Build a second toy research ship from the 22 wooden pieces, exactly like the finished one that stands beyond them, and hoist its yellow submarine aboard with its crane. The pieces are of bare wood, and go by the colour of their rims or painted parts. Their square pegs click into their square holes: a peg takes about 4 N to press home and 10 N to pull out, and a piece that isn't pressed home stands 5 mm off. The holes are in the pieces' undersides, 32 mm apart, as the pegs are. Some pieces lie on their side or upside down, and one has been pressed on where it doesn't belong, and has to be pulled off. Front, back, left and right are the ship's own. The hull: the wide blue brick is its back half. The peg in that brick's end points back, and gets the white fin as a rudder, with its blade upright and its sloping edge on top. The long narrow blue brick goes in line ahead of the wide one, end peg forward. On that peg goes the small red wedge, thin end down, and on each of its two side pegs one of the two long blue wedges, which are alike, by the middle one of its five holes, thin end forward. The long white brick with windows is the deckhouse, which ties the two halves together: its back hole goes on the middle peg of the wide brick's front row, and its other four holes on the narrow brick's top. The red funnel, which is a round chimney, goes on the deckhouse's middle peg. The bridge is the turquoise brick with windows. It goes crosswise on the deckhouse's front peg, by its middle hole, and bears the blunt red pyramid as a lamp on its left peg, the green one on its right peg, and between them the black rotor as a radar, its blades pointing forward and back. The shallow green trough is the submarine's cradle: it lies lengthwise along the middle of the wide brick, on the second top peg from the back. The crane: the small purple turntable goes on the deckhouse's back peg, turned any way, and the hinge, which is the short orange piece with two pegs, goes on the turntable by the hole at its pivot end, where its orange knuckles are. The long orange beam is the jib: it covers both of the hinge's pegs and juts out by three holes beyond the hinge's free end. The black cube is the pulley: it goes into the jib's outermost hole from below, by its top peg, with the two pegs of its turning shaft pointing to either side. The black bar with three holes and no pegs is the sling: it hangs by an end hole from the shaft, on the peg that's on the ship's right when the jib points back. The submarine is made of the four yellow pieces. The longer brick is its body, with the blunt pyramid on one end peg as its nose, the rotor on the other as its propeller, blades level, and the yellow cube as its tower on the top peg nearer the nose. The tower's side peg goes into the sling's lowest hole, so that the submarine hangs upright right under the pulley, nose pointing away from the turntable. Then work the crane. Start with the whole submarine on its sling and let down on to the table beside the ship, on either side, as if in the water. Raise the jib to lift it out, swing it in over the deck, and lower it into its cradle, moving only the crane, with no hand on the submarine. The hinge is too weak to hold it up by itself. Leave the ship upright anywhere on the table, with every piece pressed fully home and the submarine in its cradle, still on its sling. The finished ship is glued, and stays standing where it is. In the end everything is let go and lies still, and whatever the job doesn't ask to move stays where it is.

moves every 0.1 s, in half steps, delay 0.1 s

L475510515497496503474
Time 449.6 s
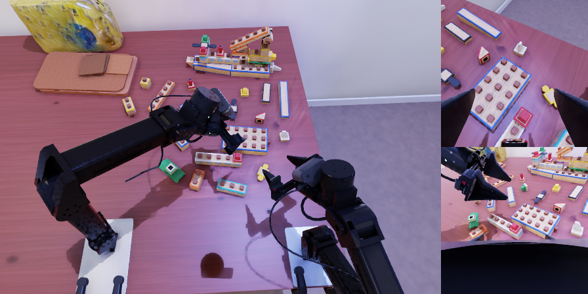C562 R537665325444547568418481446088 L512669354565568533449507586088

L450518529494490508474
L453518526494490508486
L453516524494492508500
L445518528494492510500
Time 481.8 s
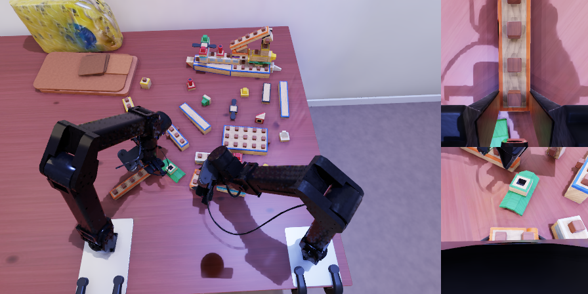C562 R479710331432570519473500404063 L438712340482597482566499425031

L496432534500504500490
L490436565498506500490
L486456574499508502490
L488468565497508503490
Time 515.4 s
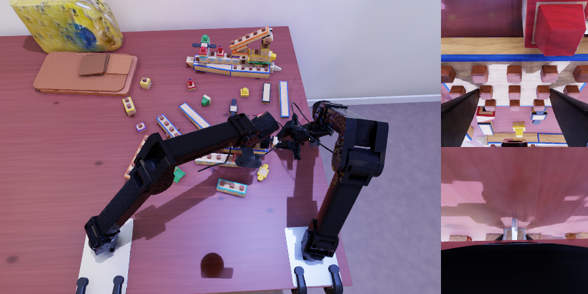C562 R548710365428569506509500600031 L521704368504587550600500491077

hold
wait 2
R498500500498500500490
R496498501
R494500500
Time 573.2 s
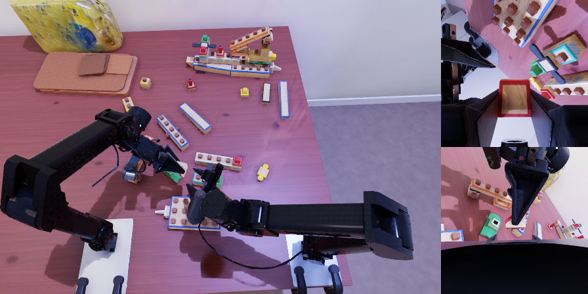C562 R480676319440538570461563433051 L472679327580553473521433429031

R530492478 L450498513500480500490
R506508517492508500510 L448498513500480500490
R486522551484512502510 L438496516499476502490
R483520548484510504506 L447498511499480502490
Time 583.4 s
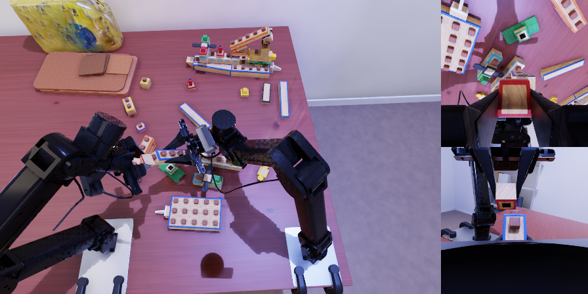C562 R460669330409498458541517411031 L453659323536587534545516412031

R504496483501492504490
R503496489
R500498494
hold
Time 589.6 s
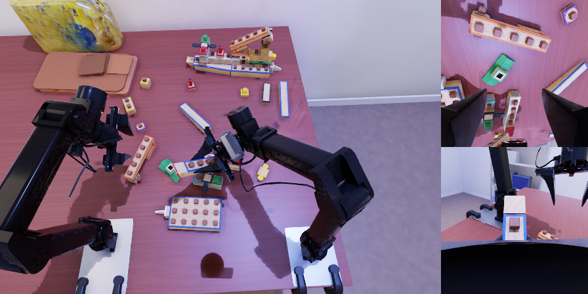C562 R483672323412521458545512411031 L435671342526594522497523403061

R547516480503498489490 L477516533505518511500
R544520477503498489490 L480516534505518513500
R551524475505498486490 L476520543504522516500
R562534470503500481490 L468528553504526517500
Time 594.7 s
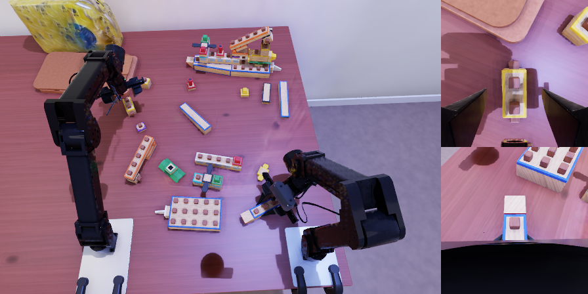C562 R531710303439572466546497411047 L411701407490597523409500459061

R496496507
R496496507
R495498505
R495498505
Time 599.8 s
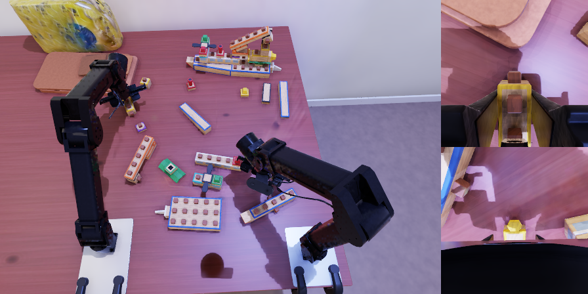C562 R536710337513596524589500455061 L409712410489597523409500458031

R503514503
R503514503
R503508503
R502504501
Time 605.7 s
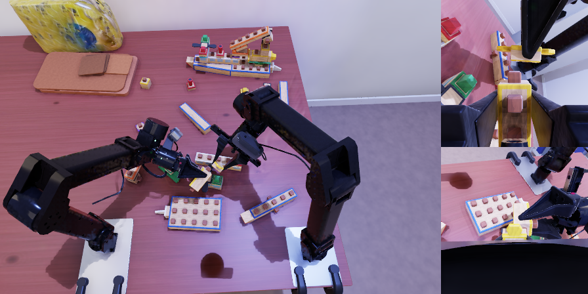C562 R497676327438563453577538450031 L490681322591530470490583554031

L512490491504506491490
L512490491502506493490
L510492491502506493490
L507492494502504493490
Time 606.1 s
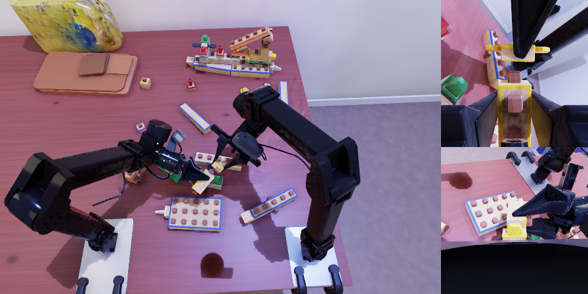C562 R497676327438563453577538450031 L492681320591527468495583555031

L504492499503502495490
L500492502
L500492502
L500492502
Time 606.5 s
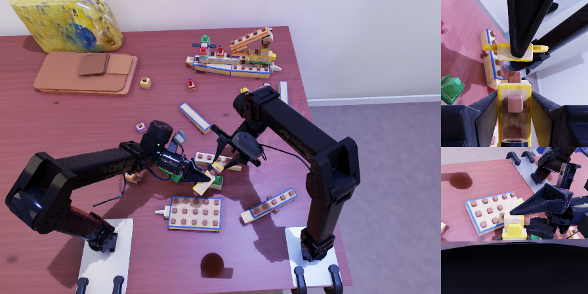C562 R497676327438563453577538450031 L493681319591526467496584555031

L500492502
L500494502
L500494502
L500494502
L500496502
hold
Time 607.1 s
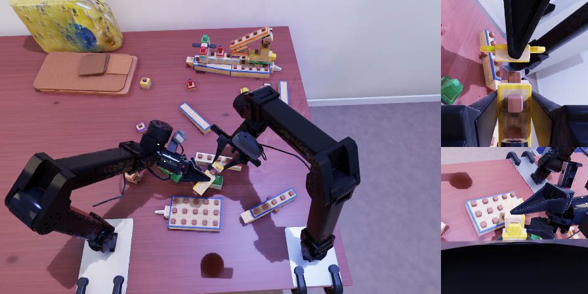C562 R497676327438563453577538450031 L493680319591526467497583556031

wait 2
R500498498
R499498494498500499490
R497500495
R495502495
R495504495
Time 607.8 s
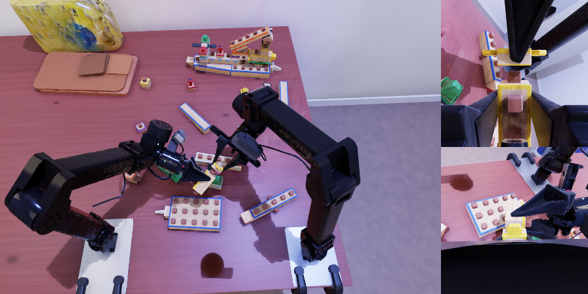C562 R497676326439563452578537449031 L493680319591526467497583556031

R495504497
R493502498
R491502498
R490504494 L500500502
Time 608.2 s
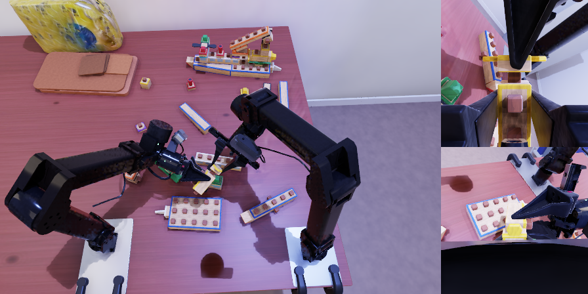C562 R496676325439563452578537449031 L493680319591525467497583556031

R489506490499500502490 L501498504504500499490
R489508488 L504494509507498496490
R490508486496498499490 L506490517509496496490
R489510482 L509486520511496495490
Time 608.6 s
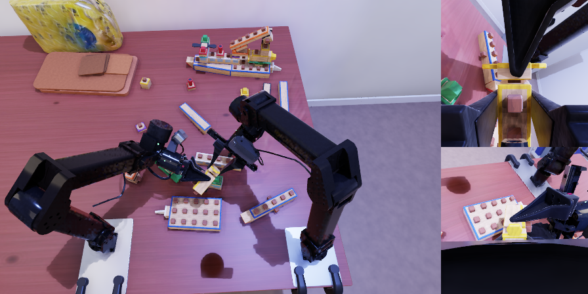C562 R494677323438562452577538448031 L493679320591525467498582557031

R489510480496496499490 L507486521512496497490
R490510484 L507486521511496495490
R490508484 L508484523511496495490
R493506489 L507488519510496498490
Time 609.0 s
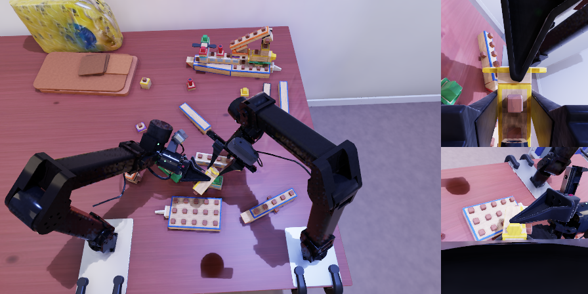C562 R494677323437562452577537448031 L493680319591525466498583556031

R497504495500498500490 L505492513508496498490
R500504498 L502496510504496499490
R500504498 L502496510
R500502502 L501500506502498500490
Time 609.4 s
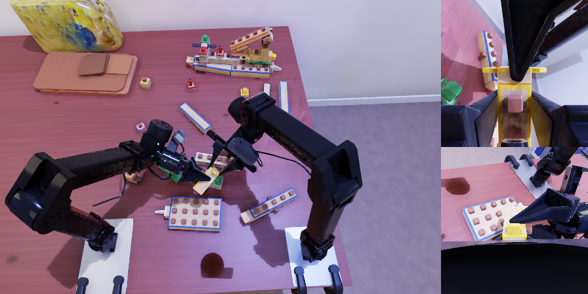C562 R494677323437561452577538448031 L493679319591525466498583556031

R501502506502498500490 L499504502499498502490
R501502504 L498504500
R500504502 L498504500
R500504502
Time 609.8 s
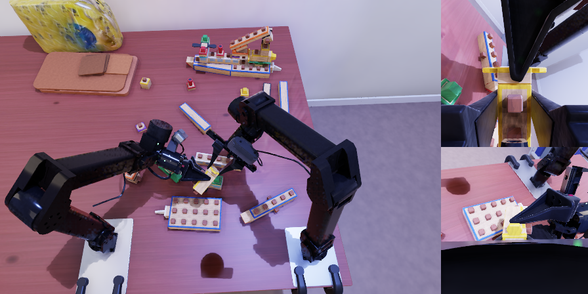C562 R494677323438561452577538448031 L493679320591525467498583556031

R500504502 L500504500
R502504501 L500504500
R500504502
hold
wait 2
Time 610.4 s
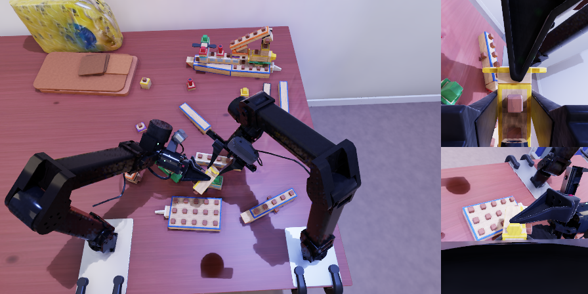C562 R494677323438561452577538449031 L493679320591525467498583556031

hold
R502502501501500498519
R502502501501500498519
R500500502502500500515
hold
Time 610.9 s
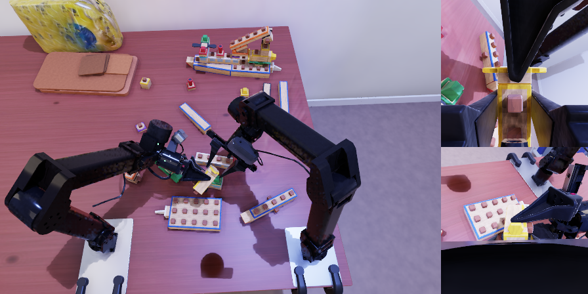C562 R495678324439563452578537449048 L493680320591526468497583556031

hold
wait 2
R510484508
R523472517497500503500
R535466524
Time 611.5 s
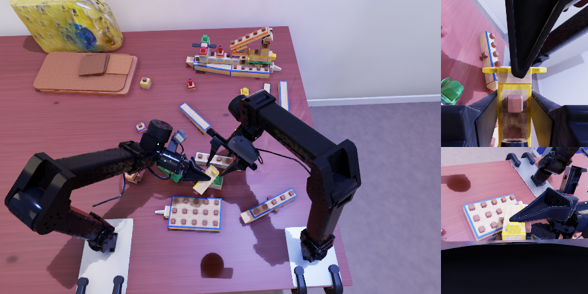C562 R496675326438562453577539450048 L493680320591526467497583556031

R539466523
R528482522496508499513 L492498502503498505490
R518502520493518498513 L484496504505494513490
R510514532492530500506 L474494513510488524490
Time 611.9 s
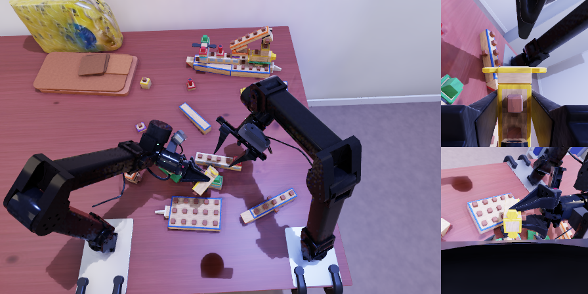C562 R501672330436561454575537445060 L491679319590529468493582556031

R509512545490538502500 L467496515510486532490
R509514553490542502500 L462500514509484537490
R509514553490544501500 L460504512510484539490
R509514553490544502500 L460502512512484538490
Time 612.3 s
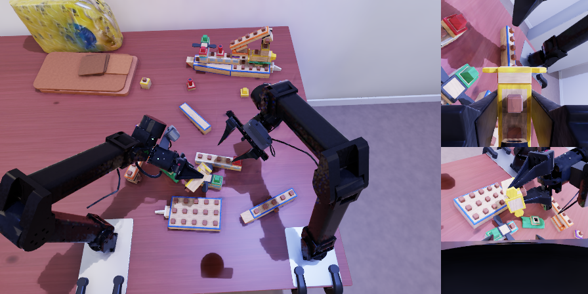C562 R504675339426559469558534426061 L485678321584549479471575559031

R507512554490544502500 L460500512512484538490
R508514556490544502500 L460498512510484539490
R508514556492544502500 L460498512510482539490
R510514555492546502500 L458498513510482539490
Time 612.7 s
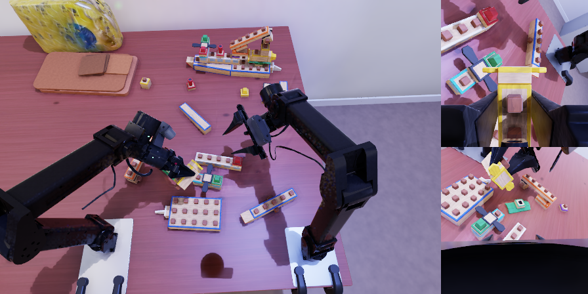C562 R506678348419557486535529411061 L478678323572569490449561560031

R512514557492546502500 L458496513510482539490
R513514561492546502500 L458496515508482539490
R513514561492546500500 L456496513508482539490
R513514561492546500500 L456496513510480539490
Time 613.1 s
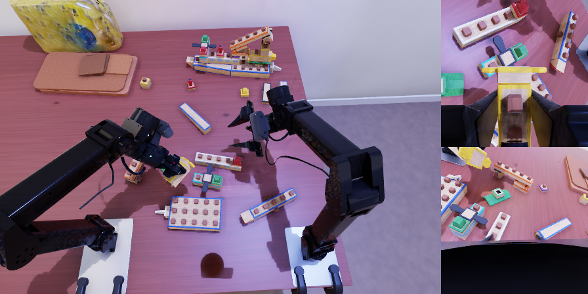C562 R508682357418556506509524403061 L471677325553585501431543558031

R514514563494546501500 L456496513510480539490
R516514562494546501500 L456492515510480539490
R516512562494546501500 L454492514510480539490
R515512560494546501500 L452494514510480541490
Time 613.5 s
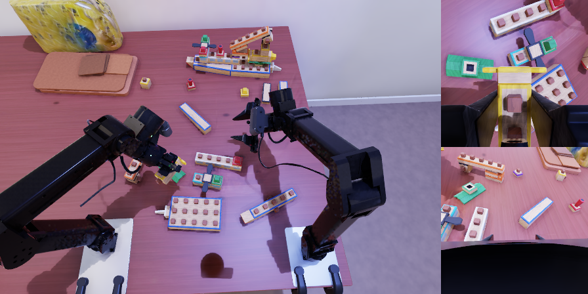C562 R510685367422557525483518403061 L464676327531594510417522552031

R515514560494546501500 L452494514510480541490
R515514560494546501500 L468496510509486527490
R515514560494548501500 L483498506505492511490
R515514560494548501500 L493498506
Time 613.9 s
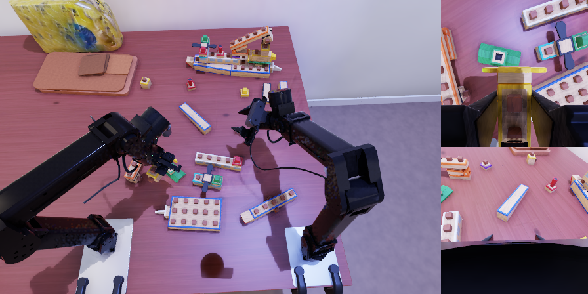C562 R513688377431559542456513411061 L459676328514598516412505547031

R518514562494546501500 L495496505
R518512562494546501500 L495496505
R518510562497546503500 L495498505
R517510560497548503500 L495498505
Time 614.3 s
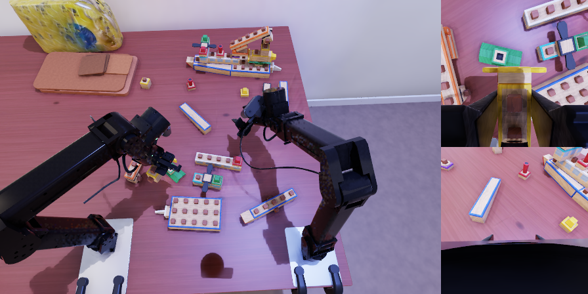C562 R516692386445562556434508426061 L458676328514598516411505546031

R517510560497548503500 L497498503
R518508562497548503500
R520510561496548501500
R521512559496548501500
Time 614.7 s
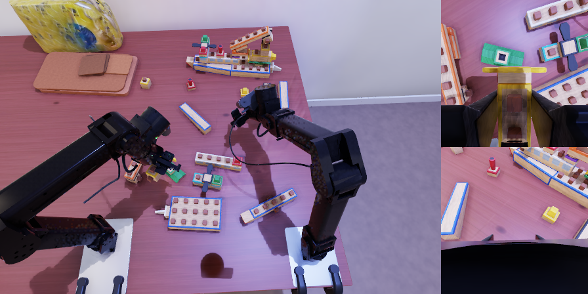C562 R518695396462565566415504447061 L458675329513598517411504546031

R522514554494548501500
R521514552494546501500
R521514552494546501500
R517510535498532500500
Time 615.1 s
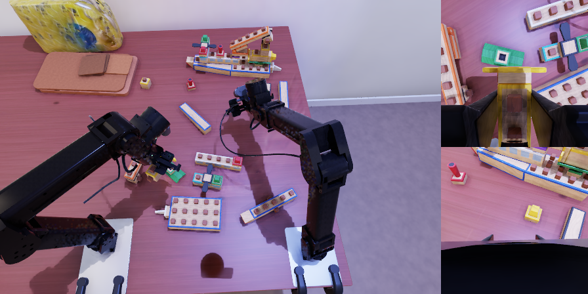C562 R520699406480568570404501471061 L458675329513598517411504546031

R516510531498530500500
R515508535498530500500
R515508533498530500500
R513506519500520500500
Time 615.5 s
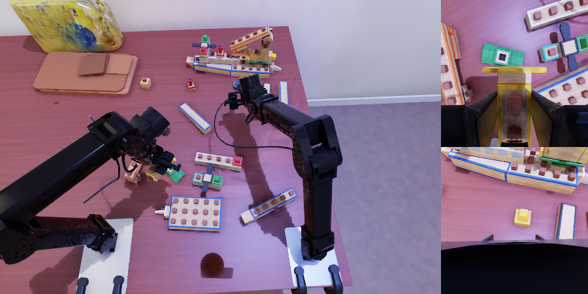C562 R522701411491571570401500487061 L458675329513598517411504546031

R511506518502514500500
R507508521502512500500
R507508521502510500500
R506508517502510500500
